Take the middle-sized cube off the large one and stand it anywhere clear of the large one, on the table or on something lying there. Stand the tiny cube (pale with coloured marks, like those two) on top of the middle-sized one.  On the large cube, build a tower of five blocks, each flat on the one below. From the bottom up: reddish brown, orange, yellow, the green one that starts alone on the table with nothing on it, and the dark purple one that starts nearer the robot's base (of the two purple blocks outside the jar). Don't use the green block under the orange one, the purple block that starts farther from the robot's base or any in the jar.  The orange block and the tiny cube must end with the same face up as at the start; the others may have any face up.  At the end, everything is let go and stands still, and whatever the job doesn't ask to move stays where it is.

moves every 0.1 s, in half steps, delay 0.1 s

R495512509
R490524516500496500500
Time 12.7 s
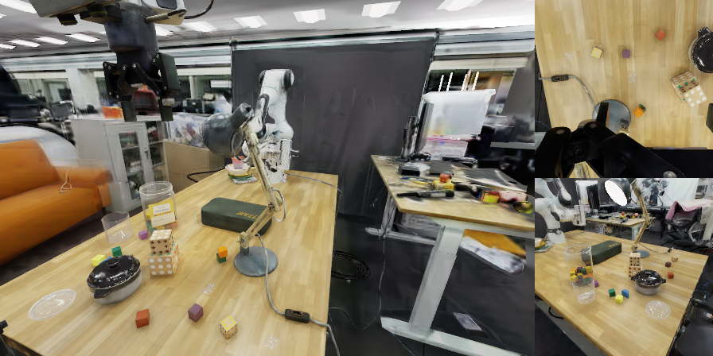C519 R447516355505600497407506537087e369442264

R479552537500492500500
R469576555502488501500
R456606574502482501500
R448626586503478503500
R443636595503476505500
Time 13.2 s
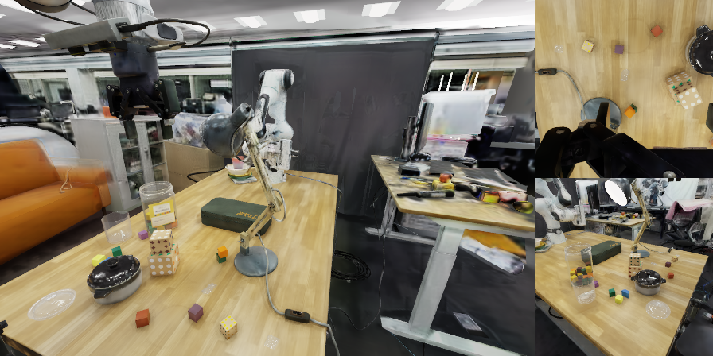C519 R441530364506600497405506530087e372442269

R442640597503472505500
R446640598503470505500
R446640598503468505500
R448640599503466505500
R448640599503466505500
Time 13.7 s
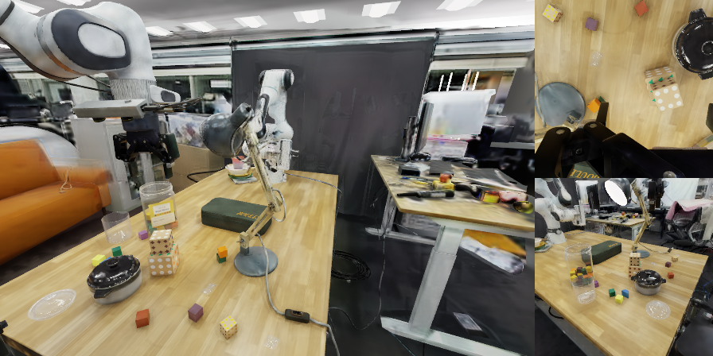C519 R430556381504600498401504512087e377443284

R452644592503466505500
R458648587503468505500
R471646575503470505500
R481642563503472505500
R491626546503474505500
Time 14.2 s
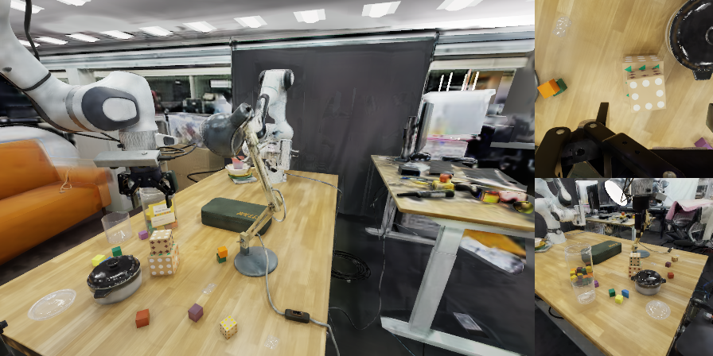C519 R421584393502600499400502492087e383450303

R499610534503478505500
R504580527503484505500
R505556523503488503500
R506528521503492503500
R504510518503494503500
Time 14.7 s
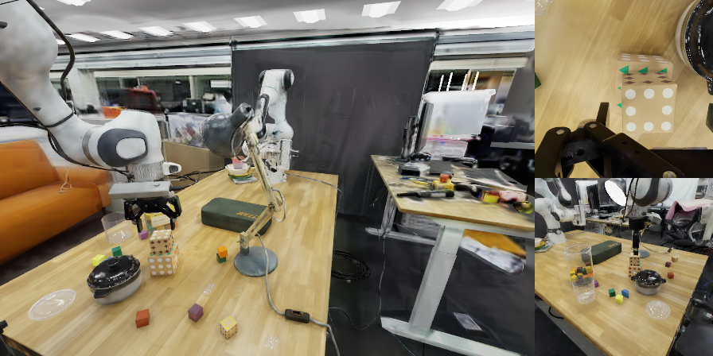C519 R420601396501600499401501483087e388457314

R505500516505496504500
R504496514
R504496512
R503496511
R503496509
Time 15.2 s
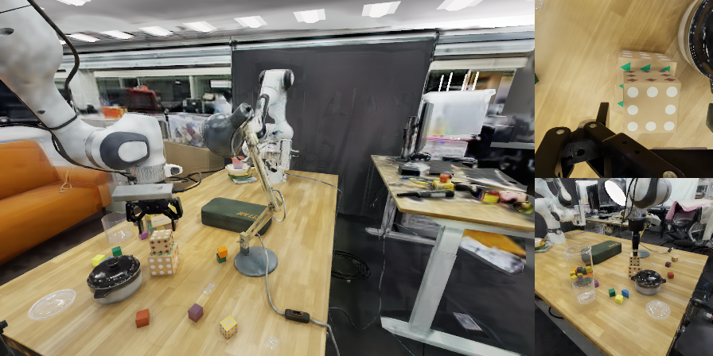C519 R421601397500600500402500481087e389457315

R502498507
hold
hold
hold
hold
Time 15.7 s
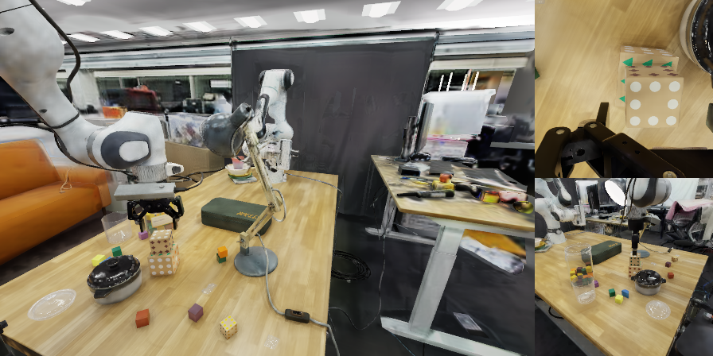C519 R421601398499600501402499481087e389458316

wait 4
R502514501
R502528501
R502542501
R502550501
R504544501
R504536501
R504522501
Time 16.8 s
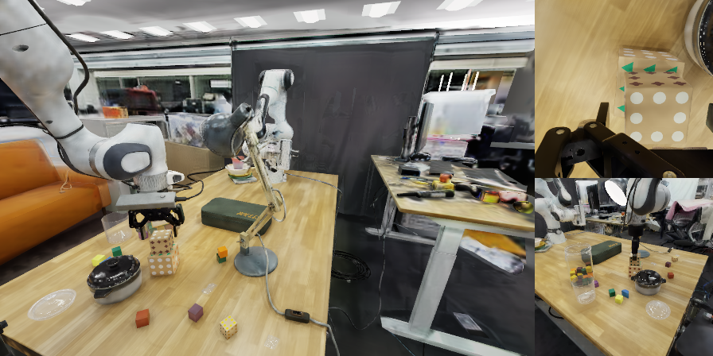C519 R421608398499600501402499481087e391461319

R504512501
R504506501
hold
hold
hold
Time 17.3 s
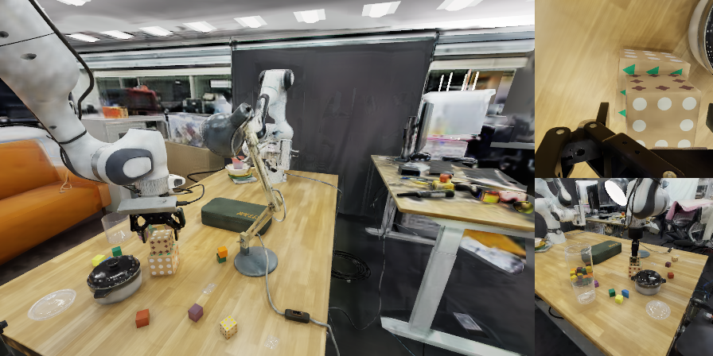C519 R421610398499600501402499481087e392462321

R502502501499500497460
R503502499499500497460
R501502498499500497460
R501502498499500497460
R503500499499500497460
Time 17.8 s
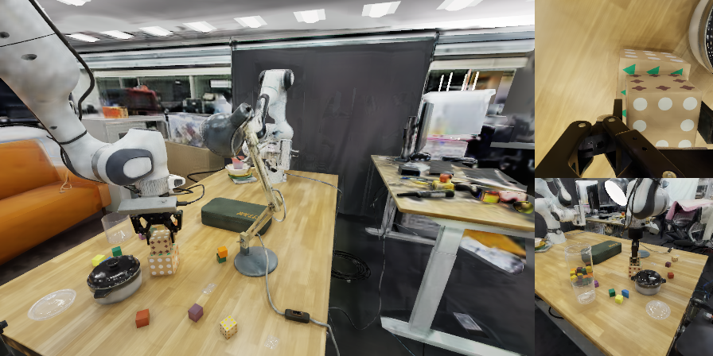C519 R421610398499600501402499481055e392463321

R502500501499500497460
R501500498499500497460
R501500498499500497460
hold
hold
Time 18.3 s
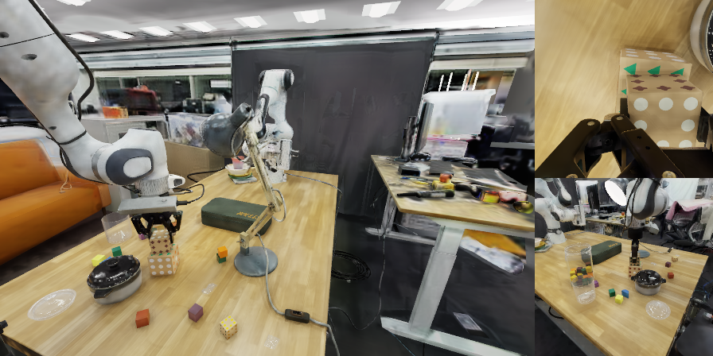C519 R421610398500600500402500480054e391463321

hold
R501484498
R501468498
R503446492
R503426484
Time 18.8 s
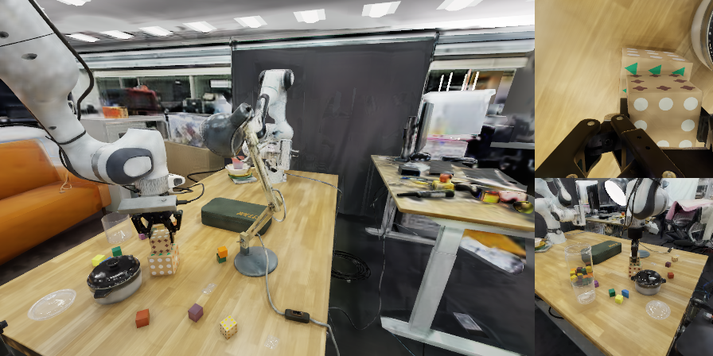C519 R422609399501600501402501481054e391461320

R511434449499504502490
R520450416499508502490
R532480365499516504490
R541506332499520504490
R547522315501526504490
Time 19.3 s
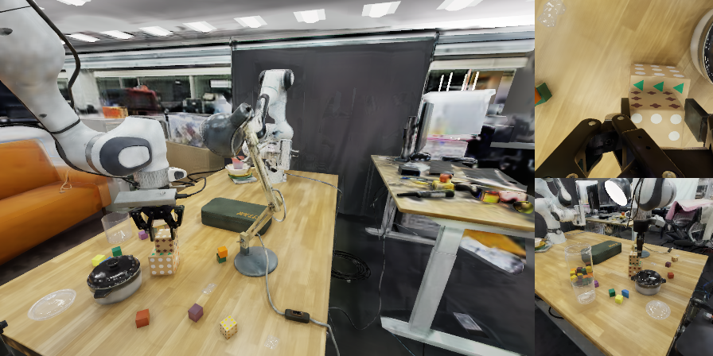C519 R428604387502600500401502488046e391457313

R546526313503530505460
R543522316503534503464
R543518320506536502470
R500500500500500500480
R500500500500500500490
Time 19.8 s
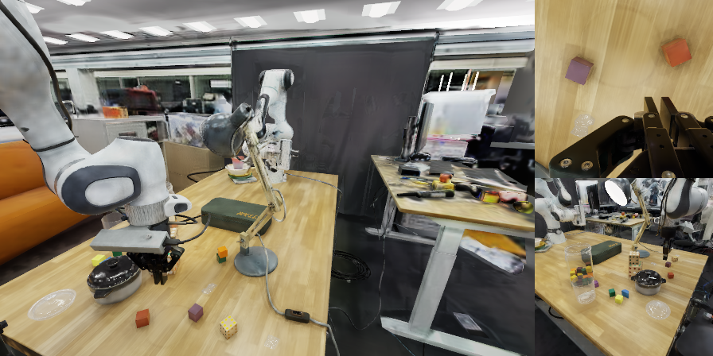C519 R439612356501600498400501509000e394454307

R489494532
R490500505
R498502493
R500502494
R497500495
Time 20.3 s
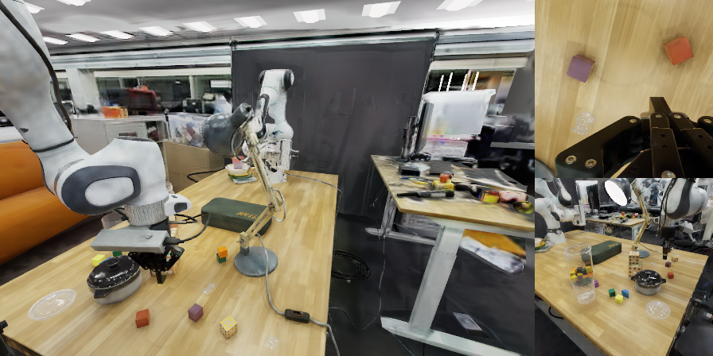C519 R438611360502600499400502507000e394454307

R497500497
R497498497
R492492510
R489484526499498502500
R478468558501494503500
R468452588501490503500
R456434620501488503540
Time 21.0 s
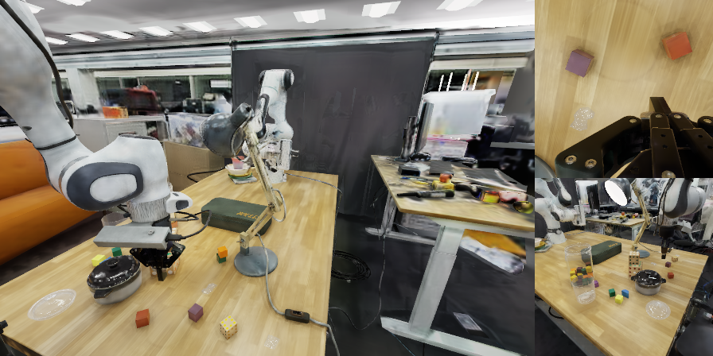C519 R437609365501600498400501504000e393454308

R449420641501486503540
R450418642501484503540
R455420635501482503540
R464438614500482500540
R471456598500482500540
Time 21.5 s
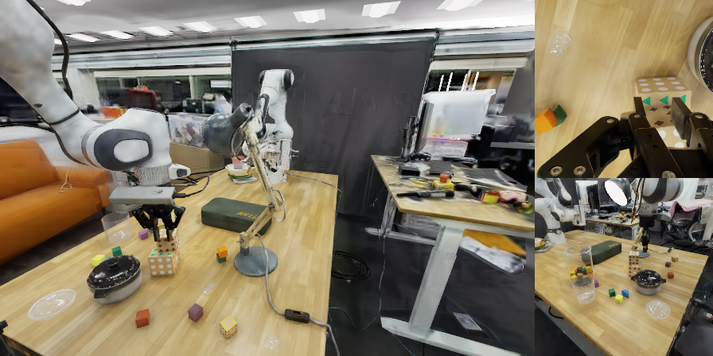C519 R428595390499600500400499494039e389454310

R481496570500484500540
R488532549497484501539
R496552526497486501530
R501558515497488501520
R504540512500490500512
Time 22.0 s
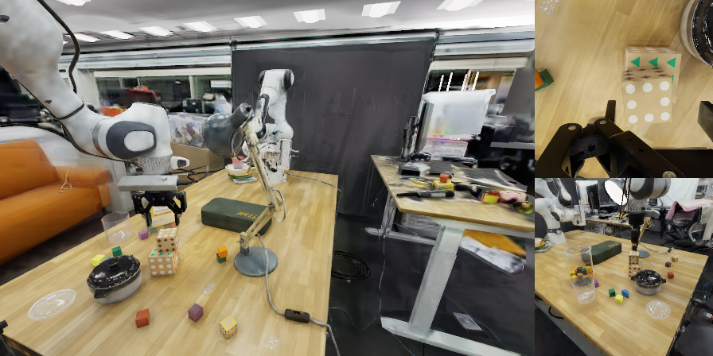C519 R425597398498600499401498488085e389457314

R504522514503492499500
R504508514503492497500
R504500514503492497500
R504498512505494497500
R503498511504494499500
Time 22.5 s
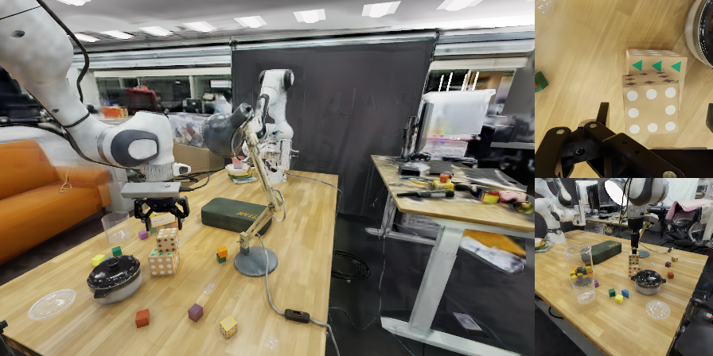C519 R425600398498600499401498486087e390459317

R501500509503494499500
R501502504
hold
hold
hold
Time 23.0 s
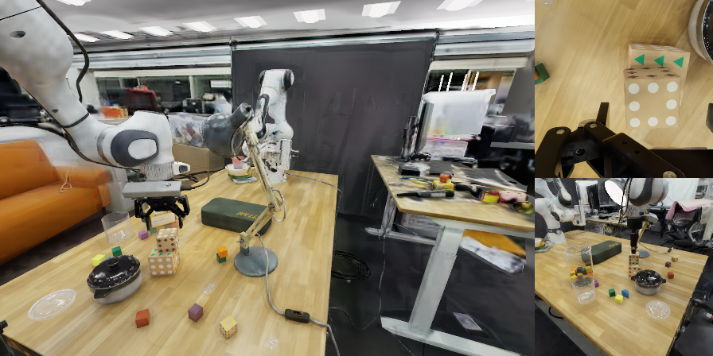C519 R425600400499600500401499484087e390459317

hold
hold
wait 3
R500514500500498500500
R501530503501496498500
R501544503
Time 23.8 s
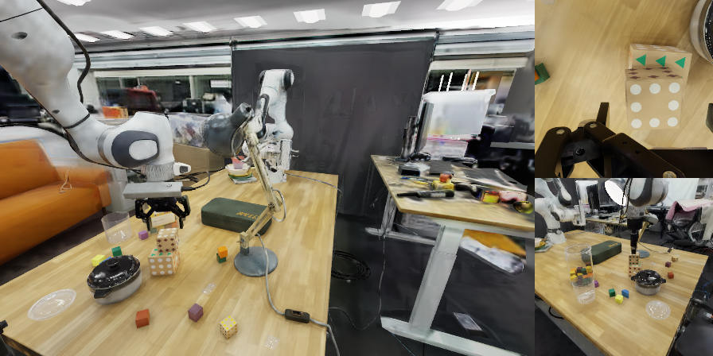C519 R425601400499600500401499483087e391460318

R501552503
R499546502
R501536503
R501522503
R501514503
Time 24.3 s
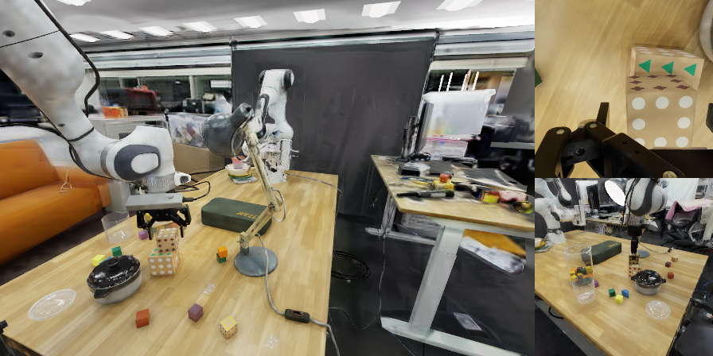C519 R425609400499600500402499482087e393463321

R501506503
hold
hold
hold
R500502500500498500460
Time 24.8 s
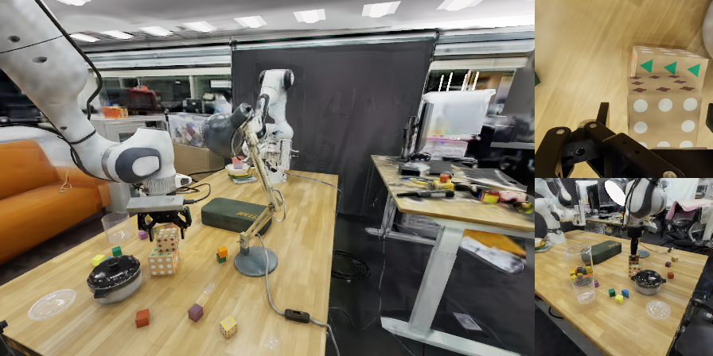C519 R425610400499600500402499482087e393464322

R500502500500498500460
R500502500500500500460
R500502500500500500460
R500500500500500500460
R500500500500500500460
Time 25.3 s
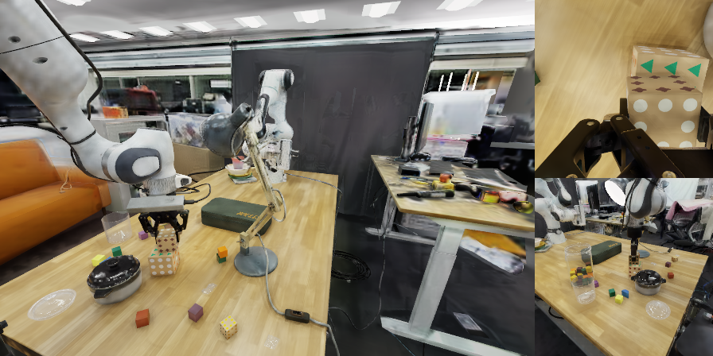C519 R425610400500600500402500481054e393464322

R500500500500500500460
R500500500500500500460
R500484500
R500468500
R503446492
R501426484
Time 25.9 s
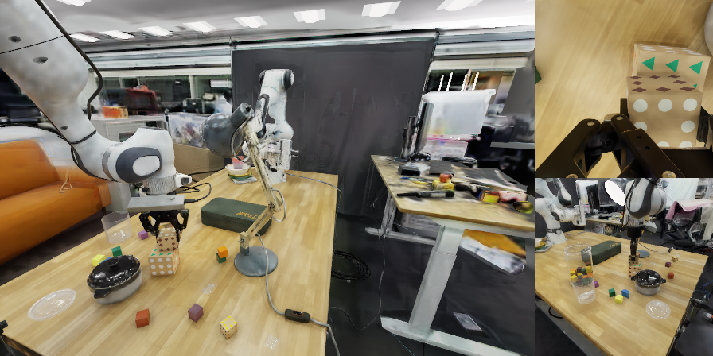C519 R426609401500600501402500481054e393463321

R510434444497504501490
R519452407497510501490
R529482358497518501490
R536504324497524501490
R537516308499530502490
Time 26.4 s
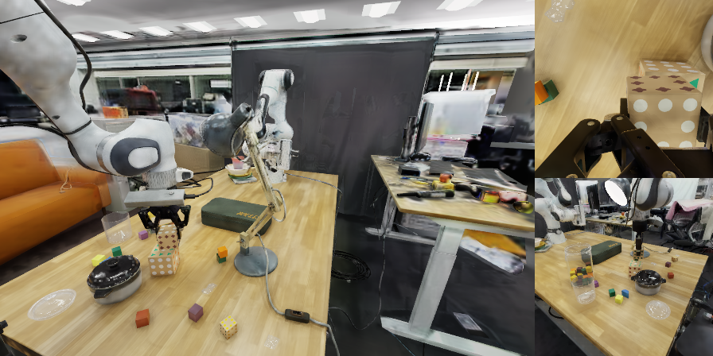C519 R432605389500600500401500488054e393458314

R534518303501534503490
R532516304501538503490
R531514308502542501490
R531514312504544501490
R530514316504544501490
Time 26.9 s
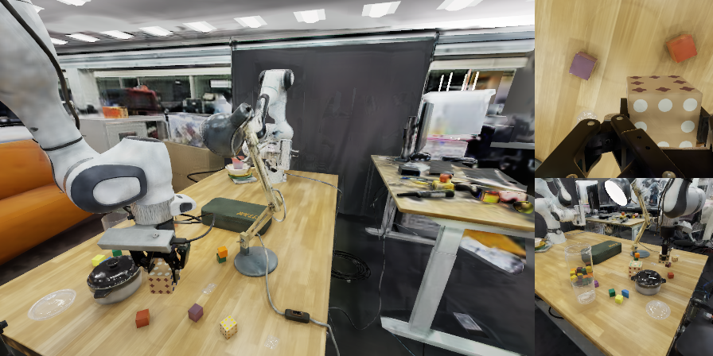C519 R441612354500600499401500511054e397455306

R527518330502542501490
R527520344503542499490
R517534387503536499490
R507550422503532499490
R496556461502524501490
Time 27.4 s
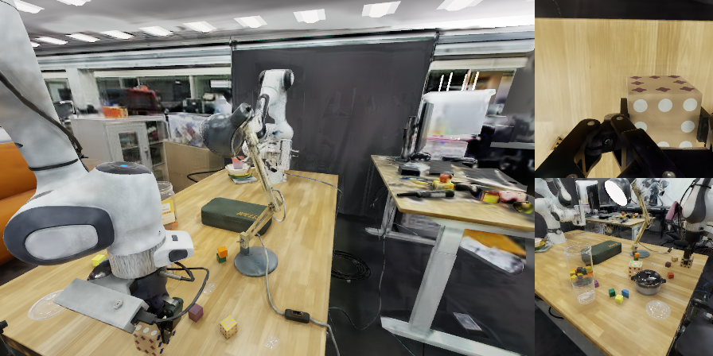C519 R448618328500600500406500535054e403455301

R491558482500518500490
R491544495500512500490
R496530501500510500490
R501516503502508501490
R502508501502508501490
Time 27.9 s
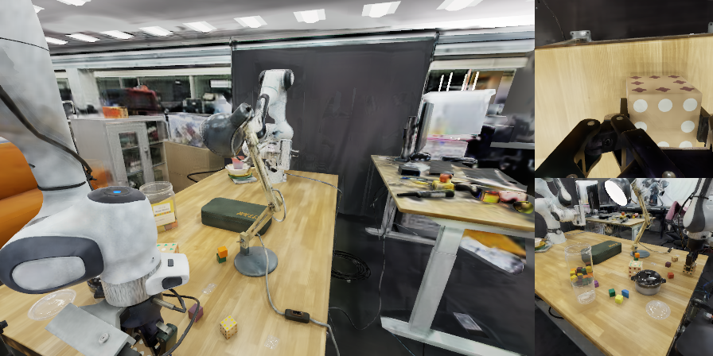C519 R446626326500600499408500539054e409459303

R503502499502508501490
R501500498502506501490
R501500498502506501490
hold
hold
